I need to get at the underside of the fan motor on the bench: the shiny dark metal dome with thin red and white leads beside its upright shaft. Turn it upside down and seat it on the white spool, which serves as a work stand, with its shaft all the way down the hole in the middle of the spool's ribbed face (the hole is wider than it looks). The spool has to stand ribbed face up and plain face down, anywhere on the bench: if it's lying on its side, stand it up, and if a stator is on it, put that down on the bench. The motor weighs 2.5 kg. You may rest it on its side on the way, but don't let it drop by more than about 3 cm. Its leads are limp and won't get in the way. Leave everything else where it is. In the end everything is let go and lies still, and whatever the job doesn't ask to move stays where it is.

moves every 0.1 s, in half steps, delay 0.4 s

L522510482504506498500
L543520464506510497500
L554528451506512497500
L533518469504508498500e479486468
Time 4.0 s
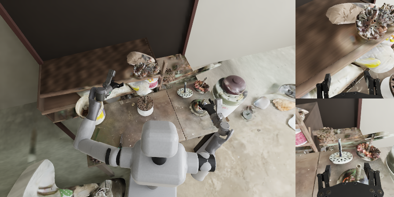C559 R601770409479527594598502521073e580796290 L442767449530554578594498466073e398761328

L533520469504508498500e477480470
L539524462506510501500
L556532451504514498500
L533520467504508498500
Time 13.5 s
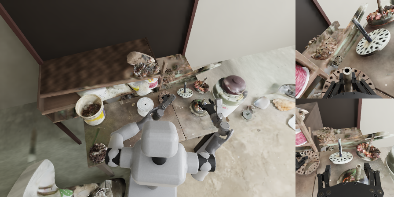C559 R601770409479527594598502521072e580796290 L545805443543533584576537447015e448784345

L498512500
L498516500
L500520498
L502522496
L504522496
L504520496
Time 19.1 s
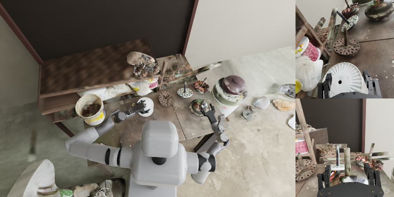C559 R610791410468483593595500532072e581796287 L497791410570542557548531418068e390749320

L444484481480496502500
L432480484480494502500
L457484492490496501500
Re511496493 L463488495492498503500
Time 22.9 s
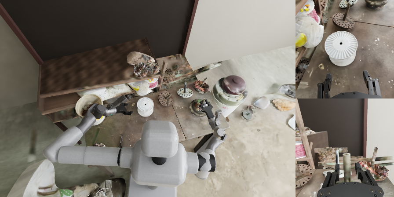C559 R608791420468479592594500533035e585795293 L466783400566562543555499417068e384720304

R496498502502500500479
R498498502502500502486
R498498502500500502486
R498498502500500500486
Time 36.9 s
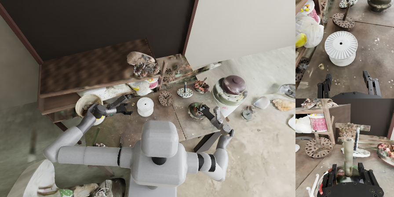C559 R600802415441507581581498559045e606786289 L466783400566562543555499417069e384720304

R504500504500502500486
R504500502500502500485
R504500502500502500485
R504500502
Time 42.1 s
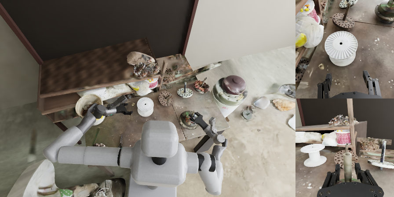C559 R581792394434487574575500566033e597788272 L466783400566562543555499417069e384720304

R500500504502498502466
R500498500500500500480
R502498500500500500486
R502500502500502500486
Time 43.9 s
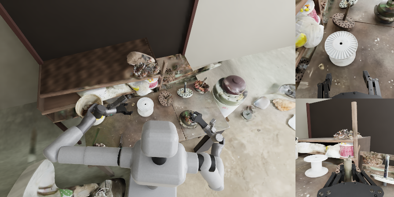C559 R578788395432474568572493569015e602787276 L466783400566562543555499417069e384720304

R431504490501496464490
R433510490501496464490
R433514488501496464490
R437520490501498464490
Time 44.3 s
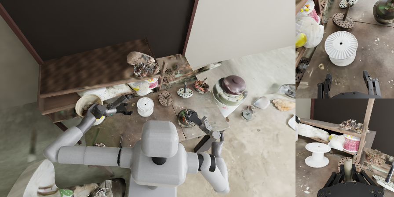C559 R567787395427492567567474570014e606783272 L466783400566562543555499417069e384720304

R437524490501498464490
R441528491499498464490
R443532491499496462490
R447538493499498462490
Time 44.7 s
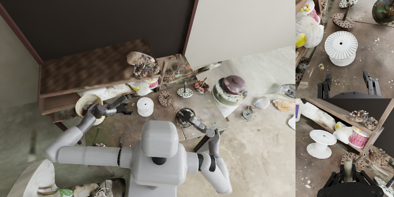C559 R554788394427511567557456569014e608781270 L466783400566562543555499417069e384720304

R449540495499498464490e498508522
R455542494499498466490
R460544498499500466490
R470540497497500472490
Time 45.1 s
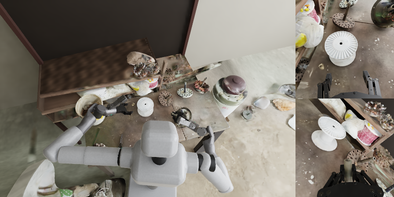C559 R543793394432530567542442569014e609781272 L466783400566562543555499417069e384720304

R478532498498500478490
R486524499499502484490
R492518499499502490490
R498512498498500496514 L522502496499508506500
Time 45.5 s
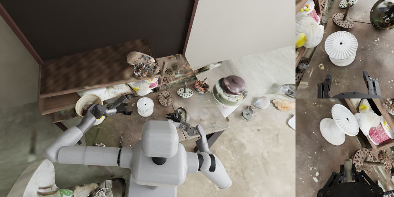C559 R534801393441546567526433569014e609782278 L466783400566562543555499417069e384720304

R500508500498500498507 L543504492497514514500
R502504500498502498518 L562498492497516512500
R500498500500500500512 L565496490497516512500
R512480483498494504520 L562496492497516512500
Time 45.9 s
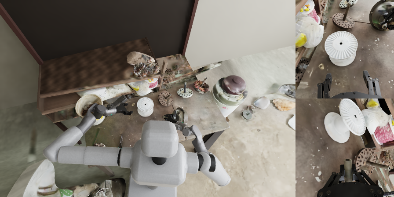C559 R531805393446551567519430569015e609783281 L466783399565563542555500416069e384722305

R531462467495492509513 L560494493497516510500
R532468473496496504508 L544494496498510504500
R525472486493488509506 L544498494499512506500
R519466490488478517505 L547506492495514514500
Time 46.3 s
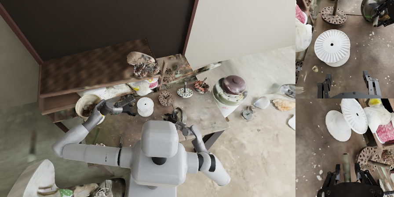C559 R532805392446552566519432570035e610783281 L476785397560573533546503411069e385735314

R533462505488480519507 L563502490495516512500
R531462507488478519505 L564500492497516512500e541502577
R541464508488478517507 L559502491495518514500e541486577
R549464508485478515505 L556502493495518516500
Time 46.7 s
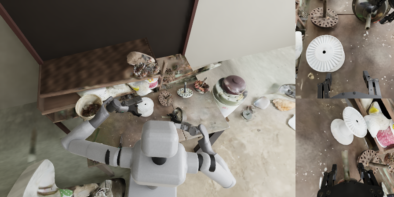C559 R535798386435551557518438576048e614779279 L484785396557578526537504407069e390745325

R563474506484484505508 L552500493497514512500
R575482507486488497506 L544500494497512512500
R569486504488490497500e551440527 L534502497499510512500
R571492506489494493505e556428517 L534502499499510512500
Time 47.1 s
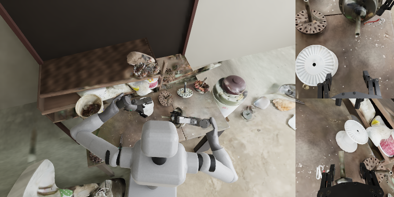C559 R541790385419545538512449585056e618776285 L496786394551584517526503403069e398746341

R576506499489496485500 L536504495497510510500
R574504499489498485500 L536504497499512510500
R570510502489498487500e529448511 L540506496499512512500
R573516503487500489500e527446514 L544508496497510512500e554456539
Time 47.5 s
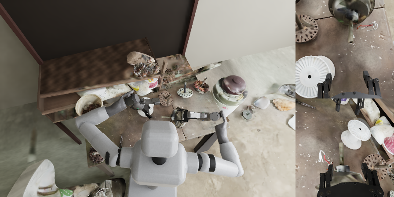C559 R554786385416548525504458591063e625768292 L505787392545588510517503402069e406737352

R572522501485500489500 L542508496499510510500
R553536507484502497505 L540510500499508508500
R537552515482508504505e504488524 L544514498499508508500
R531560511480508504500 L542516496499506508500e552468523
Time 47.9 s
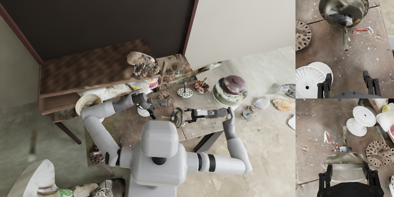C559 R569788385420557519498466594066e632758295 L513788391539592505510501400069e414730360

R517564514482508506500 L540518496498504504500e546470520
R502566518483510512500 L537520505
R493564515485510511500e488518525 L534522503
R497540508491506507500e498500518 L524516498
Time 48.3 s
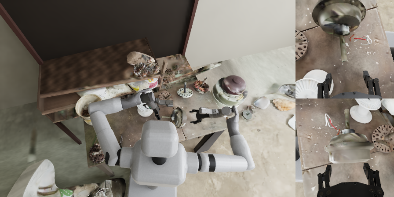C559 R579797386421560514500478598071e633755298 L522790390534594501504500400069e425726366

R499532506492504505500 L520512498e525472506
R499534508493506507500 L520510500e527464506
R495534509493506507500 L513510507
R495526507493504507500e498496518 L512510503
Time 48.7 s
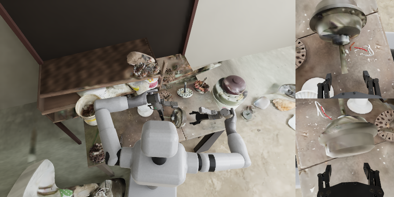C559 R581809389419557513508489599071e631758303 L529794390533594501503500400069e432723369

R496520504494502505500e502488518 L512510499e522476502
R502518502496502500500 L510508497e520468500
R500514504 L505506506
R498514504496502502500 L506506503
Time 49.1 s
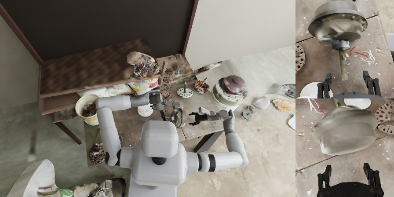C559 R580815391417554513512495599071e630759306 L532795390533594501503500400069e436719370

R496514504e499492514 L508506499e520476500
R496514502496502502500e501488514 L508506499e522470498
R502510500 L503504506
R502504500
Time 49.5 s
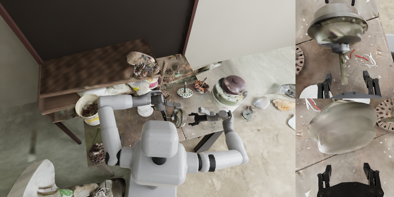C559 R581819392416553513514497599071e630758308 L534797390533594501503500400069e439715370

hold
hold
hold
L505522508500496502491
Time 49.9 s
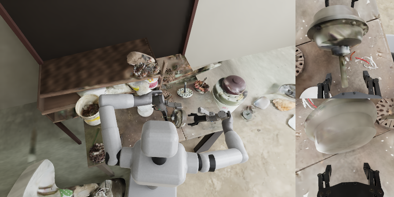C559 R580821392416552513515500599071e630758310 L535797390533594501503500400069e441712370

L507538513500492502491
L505534506498494500494
L504526502498498500486e516496503
L506526503500498500486e520490502
L503524508502498502491
L500516504
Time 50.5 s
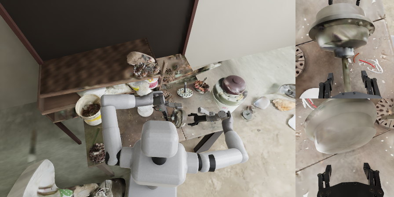C559 R580821392416552513515500599071e630758310 L536802392532595502506501400061e443714371

L504514500498498500487
L504516500498500500487
L504518500500500500492e514494501
L504516500e514492501
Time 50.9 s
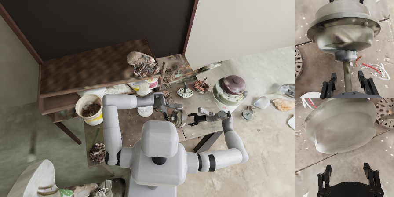C559 R580821392416552513515500599071e630758310 L537806393532595503507500400048e446714371

L502514502
L502508500
L500506498500500500465
L500502498500500500465
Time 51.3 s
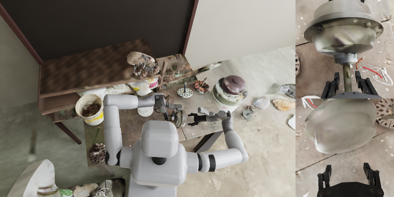C559 R580821392416552513515500599071e630757310 L538809393533595502508500400036e447715371

L500502498498500500478
L500502500500500500486
L500502500500500500486
L500502500500500500486
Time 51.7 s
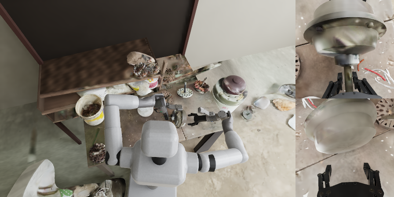C559 R580821392416552513515500599071e630757310 L539810393532595503508500400019e448715371

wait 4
L498502500
L496504498500500496490
L492508499501500490490
L488512499501500486490
L480518498500500480490
L474524496502500476490
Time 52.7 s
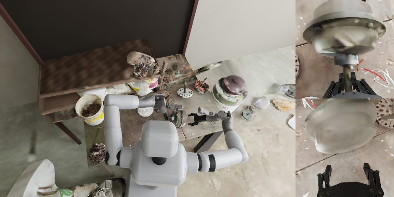C559 R580821392416552513515500599071e630757310 L539810393533594503508500400015e447715371

L467530495501498472490
L467534495501498470490
L467538495499498470490
L469540495499500470490
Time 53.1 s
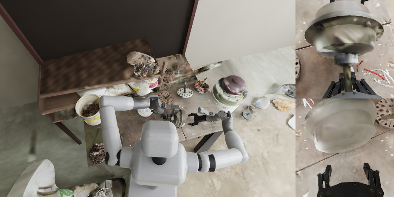C559 R580821392416552513515500599071e630757310 L538811393546589504507501400015e439718370

L471542495499498470490
L475540492500498474490
L481532494499498484490
L486528495499500486490e480536484
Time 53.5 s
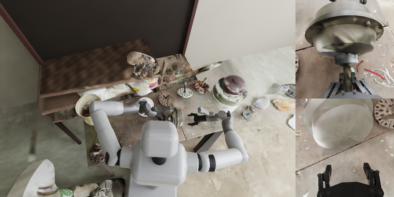C559 R580821392416552513515500599071e630757310 L533815393566575506507501400016e425726366

L490522497501500486490e483536486
L489520495499500486490
L494514497499500490490
L494512497499500490490
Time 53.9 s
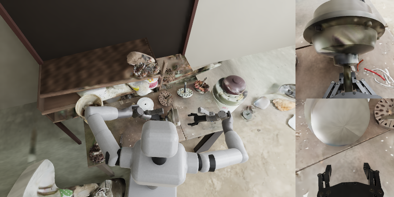C559 R580821392416552513515500599071e630757310 L530821393578562507508501400015e418733362

L496512498501500488490
L496510498501500490490
L498508498499500494490
L498506498499500494490
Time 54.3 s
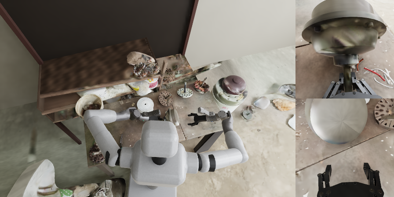C559 R580821392416552513515500599071e630757310 L529824392583555507508500400015e415739359

L498506498500500498514
L498506498500500500512
L498504498500502500509
hold
